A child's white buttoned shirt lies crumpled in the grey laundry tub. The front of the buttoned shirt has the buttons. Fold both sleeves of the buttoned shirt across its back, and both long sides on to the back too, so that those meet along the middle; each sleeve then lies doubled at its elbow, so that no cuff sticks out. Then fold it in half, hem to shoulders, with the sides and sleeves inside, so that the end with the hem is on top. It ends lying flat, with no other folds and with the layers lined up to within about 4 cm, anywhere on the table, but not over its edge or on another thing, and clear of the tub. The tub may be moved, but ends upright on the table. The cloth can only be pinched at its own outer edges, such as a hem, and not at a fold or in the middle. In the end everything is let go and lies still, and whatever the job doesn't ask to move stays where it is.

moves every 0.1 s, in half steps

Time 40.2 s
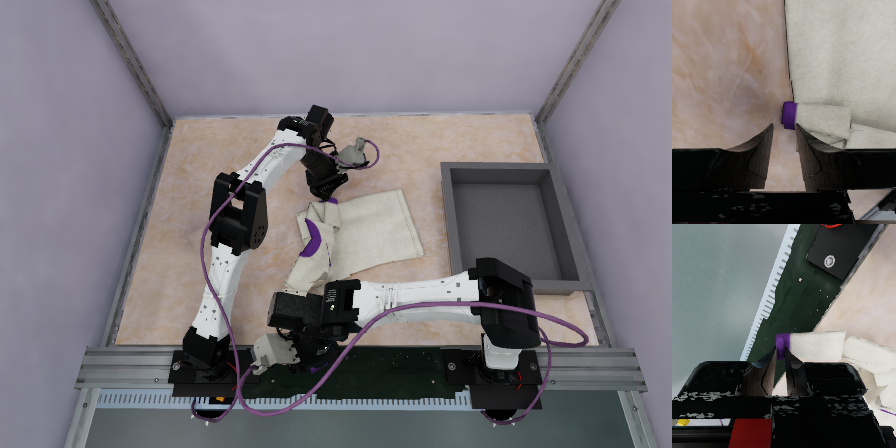C560 R485718289466590471457513590011 L492731403541591501520492402034

L492510501
L489510500498502501465
L488510498498502501465
L490510498498502501479
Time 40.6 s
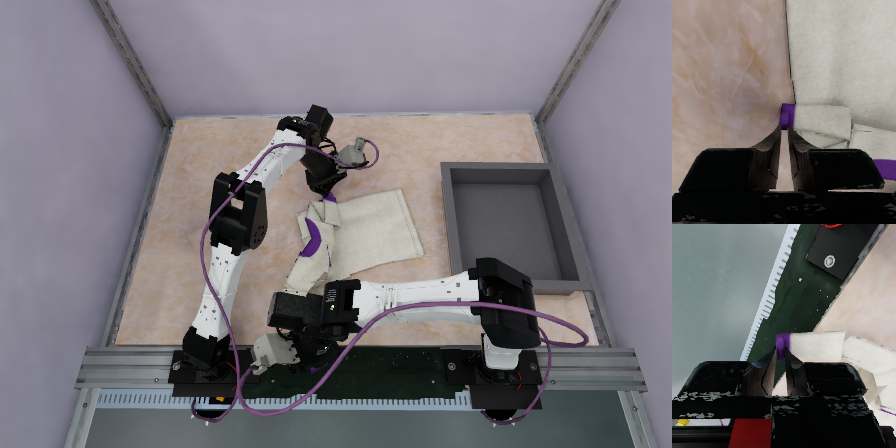C560 R485718289466590471457513590011 L492731404542591501519492402008

L492510497498500501492
L493496499498500501491
L493482499498500501492
L495482498
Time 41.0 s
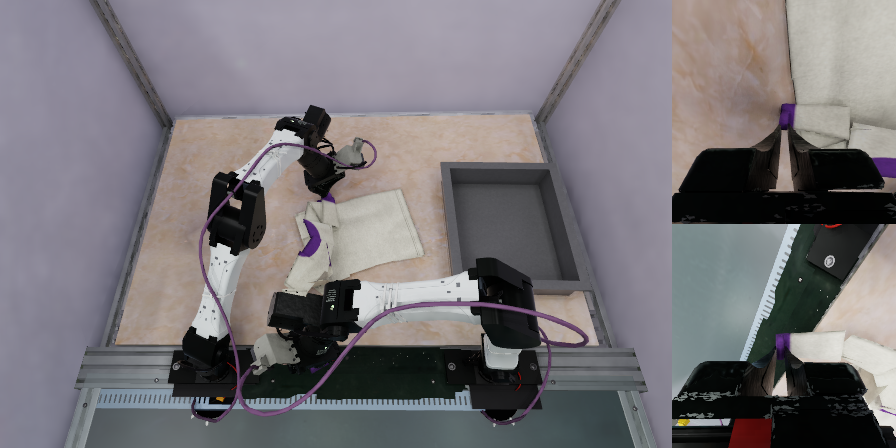C560 R485718289466590471457513590011 L491731404542591501519492402008

L497482499
L500484500
L501484502
L503484503
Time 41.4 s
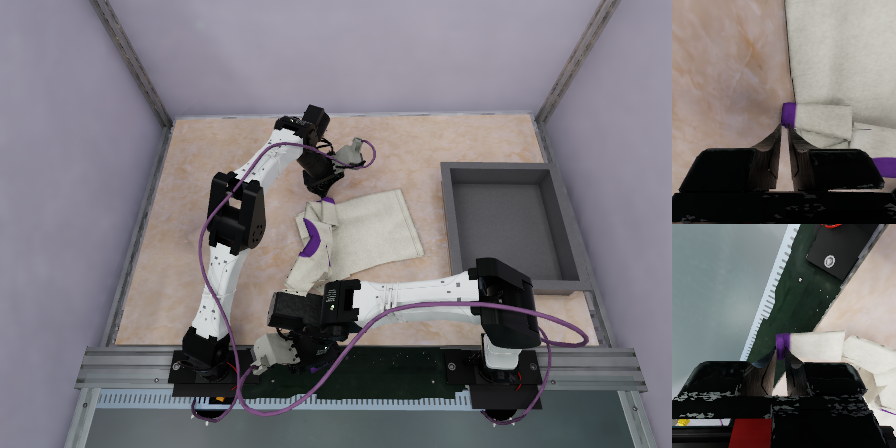C560 R485718289466590471457513590011 L490731403542591500519491402008

L503486503
L503490503
L499498498
L498504496
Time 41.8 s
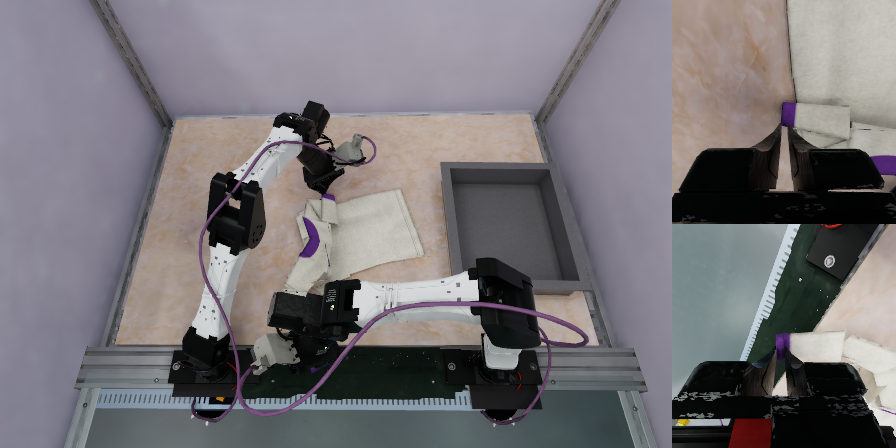C560 R485718289466590471457513590011 L490728404542591501519492402008

L499506498
L500506500
L500506500
L500504500
L502506499
L500506500
L500504500
L501506497
L499504498
L500504500
L499504498
L499504498
L500504500
L500504500
L500504500
L500504500
R501500497 L501488497498498501492
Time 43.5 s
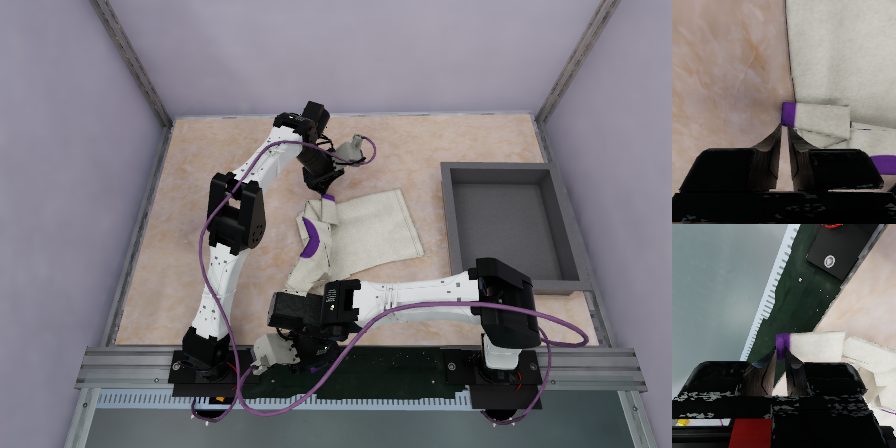C560 R485718289466590471457513590011 L490728404542591501519492402008

R501498497 L499474494496498500492
R509494492497498499490 L501462482485494500514
R515490485497494497490 L499460468476490499508
R529484472494488496490 L495474452476488495523
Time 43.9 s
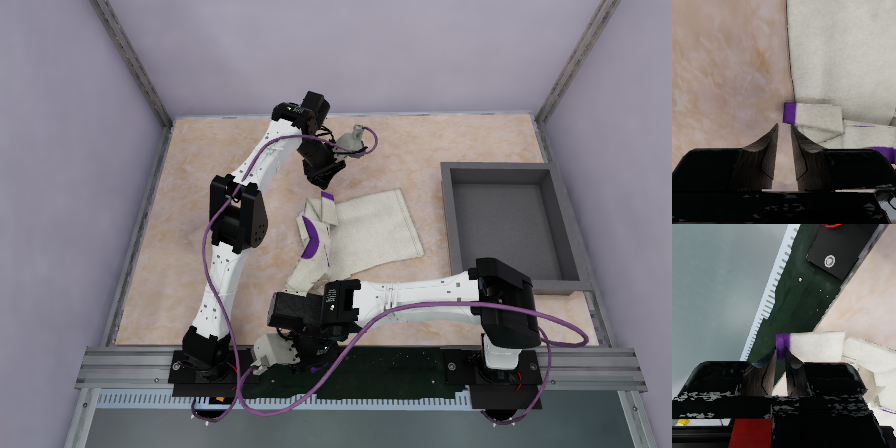C560 R486718289467590471457513589011 L491721404544590500520490403019

R545476459491484493490 L490488437478486490513
R551468447491480493490 L488496442481488491511
R558462442489478494490 L496472471493490490500
R552464449489480494490 L509454507508492488500
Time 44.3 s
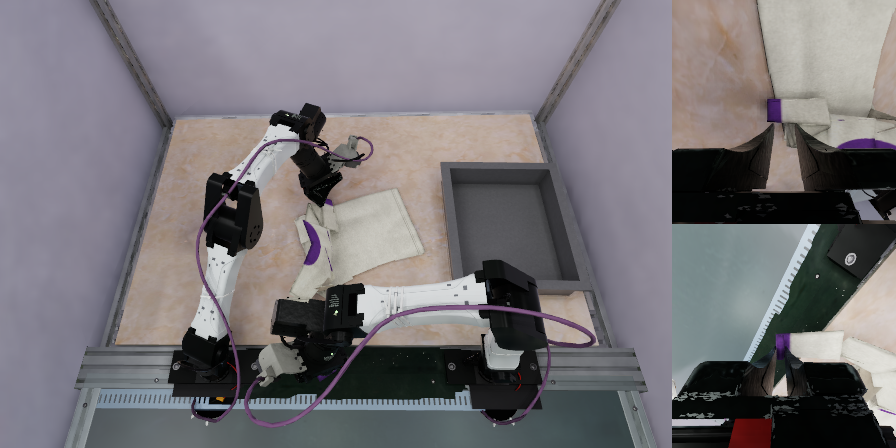C560 R489716285471590468452516586011 L489725394543589489525476406031

R547470458489484494490 L508460508509496490500
R538480471491488495490 L505466507508496492500
R529484477494492496490 L505466507508496492500
R522484480495494498490 L503466507508496494500
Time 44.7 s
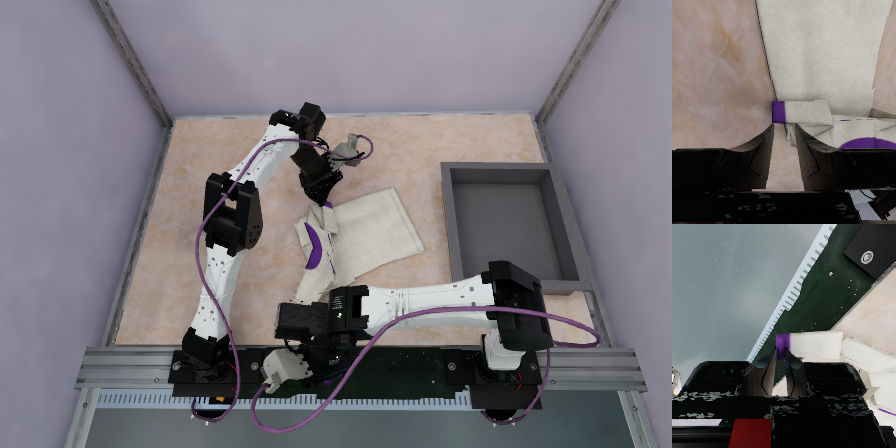C560 R493714282475590464449519584011 L490724394545589489525476406031

R520484481494494501490 L503466507508498494500
R518484481494494501490 L502470506508498494500
R518484481494494501490 L502478504505498496500
R517488484496496500490 L501492502
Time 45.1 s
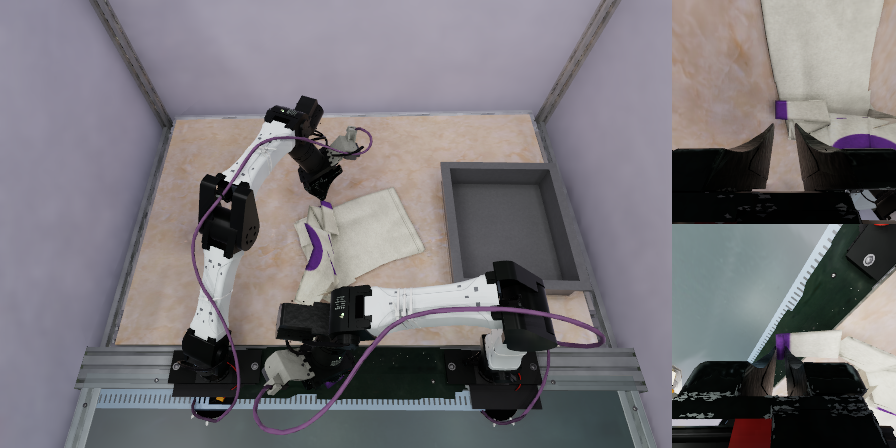C560 R494712281474589463447519583011 L490719396548588494526480406031

R515494489 L499508498
R511504495 L498514496
R508510499 L498514496
R507510501 L498514496
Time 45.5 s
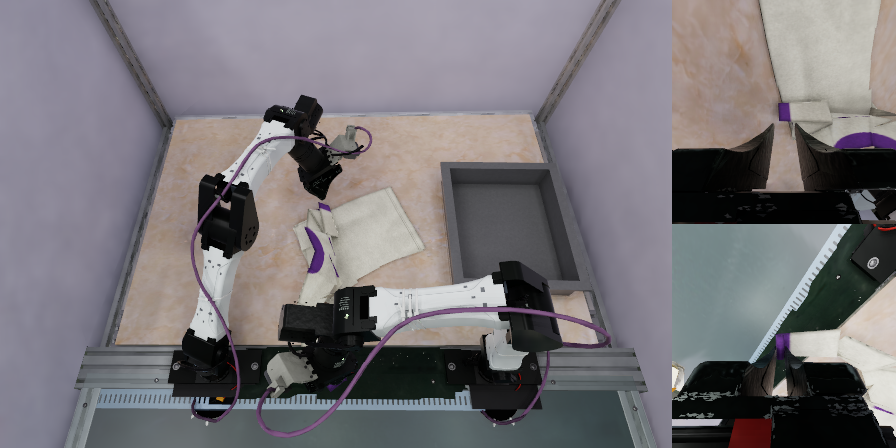C560 R495711280474589461446520582011 L490719396548587494526480406031

R503508501 L499512498
R501506502 L499512498
R499504503 L499510498
R499504503 L499510498
R498504501 L499510498
R499504503 L499510498
R499504503 L499510498
R498504501 L500508500
L500508500
L500506500
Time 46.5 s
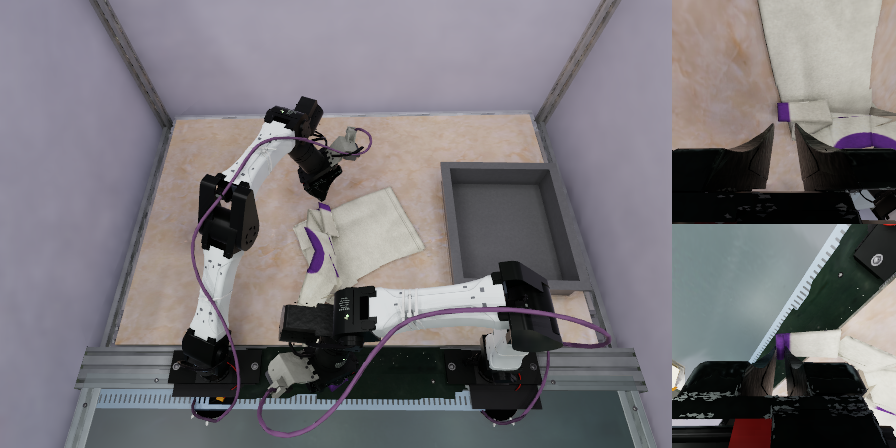C560 R495712280475589461446521582011 L490720395548588493526479406031

hold
hold
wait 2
L502514506494500502500
L505530511488498503500
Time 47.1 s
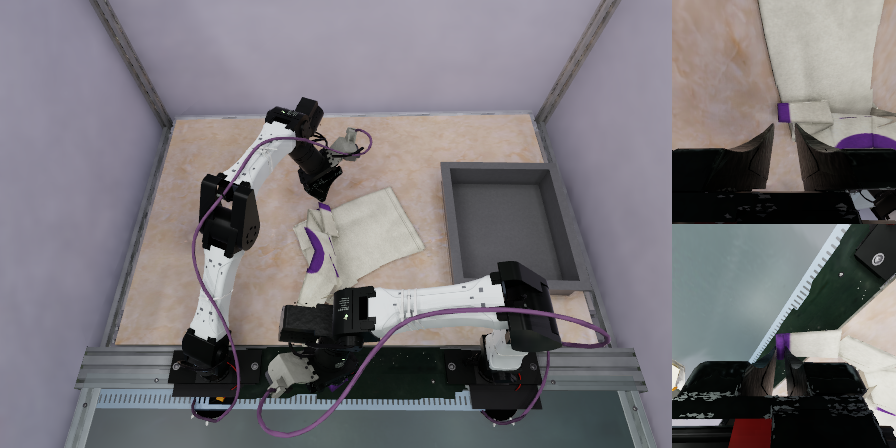C560 R495712280476589461447521582011 L490721395548588493526478406031

L505540511485498504500
L501540502484496503500
L495528489487498501500
L494514487494498501500
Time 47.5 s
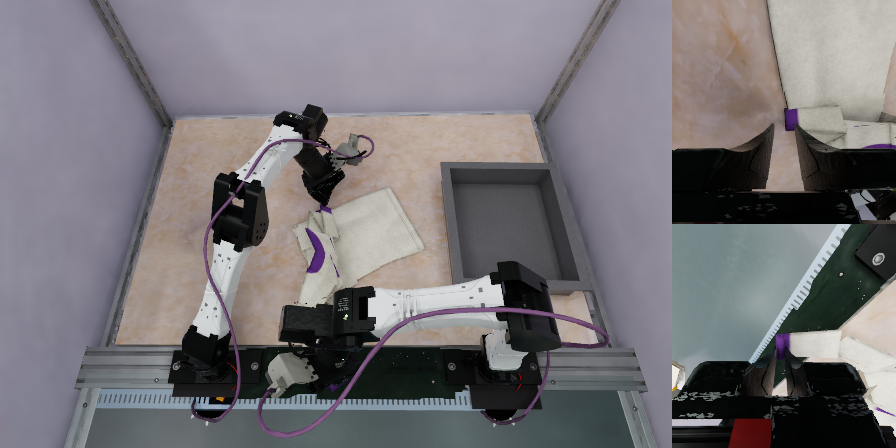C560 R495712280476589461447521582011 L491730397545588487528472408031

L497510488
L498510490
L502494499
L503484503507500495500
